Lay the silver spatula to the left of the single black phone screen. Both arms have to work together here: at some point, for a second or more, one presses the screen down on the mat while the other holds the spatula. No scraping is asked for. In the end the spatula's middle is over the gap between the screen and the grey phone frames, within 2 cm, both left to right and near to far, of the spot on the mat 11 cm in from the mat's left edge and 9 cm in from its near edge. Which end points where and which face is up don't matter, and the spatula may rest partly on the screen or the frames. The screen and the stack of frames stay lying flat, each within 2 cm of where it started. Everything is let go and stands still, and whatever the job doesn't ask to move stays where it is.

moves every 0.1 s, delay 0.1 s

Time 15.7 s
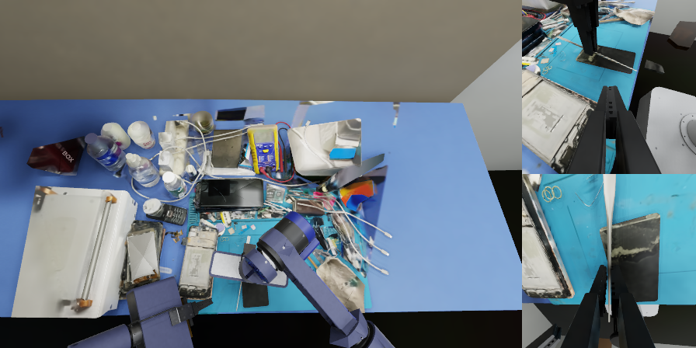C569 R494674254489599501598511485004e570615200 L476668238571565528537500407000e345593189

R487504498500499501496 L489492497
R487504498 L489491497
R487505499500499501496 L489491497
R489507499 L490491497
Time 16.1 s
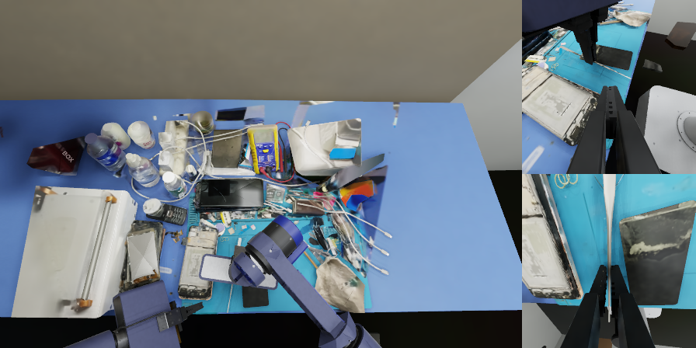C569 R488676253487599501598513486004e566614199 L471664236571565528537500407000e341590187

R490509499 L491490497
R494509499 L492490497
R497508499 L492490498
R499507500 L492490498
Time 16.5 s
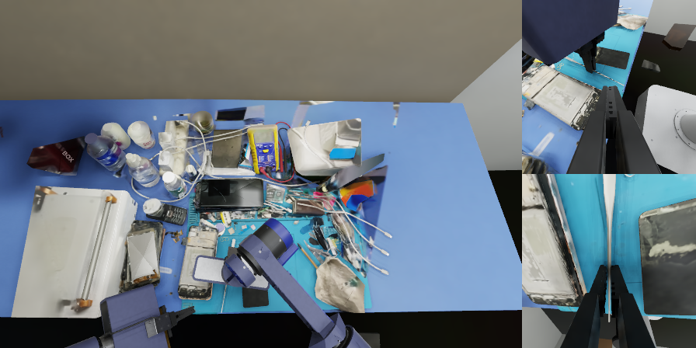C569 R485679253486599501598514487004e564612198 L468660234571564528537500407000e338586185

R499505500 L493489498
R500501500500500500514 L494489498501500500514
R500499499500500500513 L495489499501500500507
R500497500500500500507 L495489499500500500507
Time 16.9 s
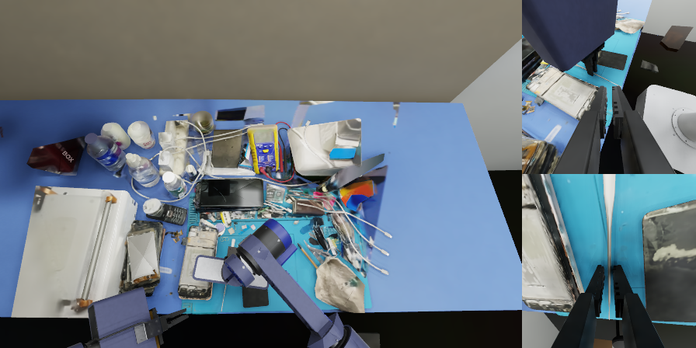C569 R485680253486599501598514487013e563612198 L465656233571564528536500407006e335582183

R500496500 L496488499500500500505
R502493500 L496488499500500500513
R503490499 L496489499500500500509
R502489499500500500508 L497489500500500500513
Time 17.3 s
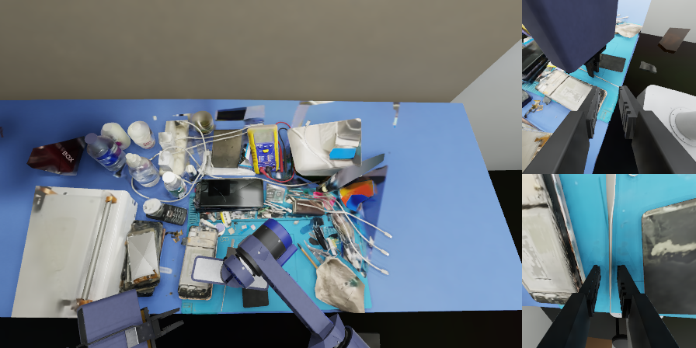C569 R485678252486599501598514487017e563612198 L464651232571564528536500407019e333578182

R503489499500500500508 L498489500500500500509
R503489500500500500514 L498489500500500500512
R504490500500500500511 L498489500500500500509
R504489499500500500515 L499489500500500500512
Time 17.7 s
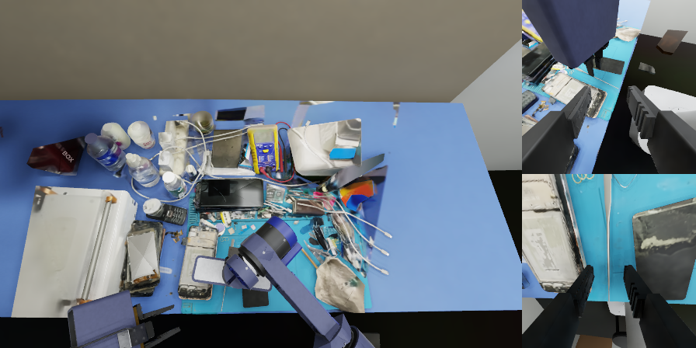C569 R486674252486599501598514487030e564613199 L463647232572564528536500407034e332575182

R504489499500500500510 L499489500500500500508
R504490499500500500514 L499489501500500500511
R505490499500500500510 L499490501500500500509
R503494499500500500505 L500494500
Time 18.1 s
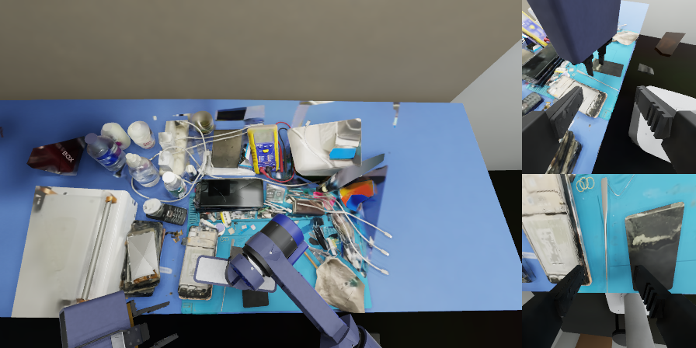C569 R488669252486599501598514487052e566613199 L463642232572564528536500407052e332571182

hold
hold
hold
hold
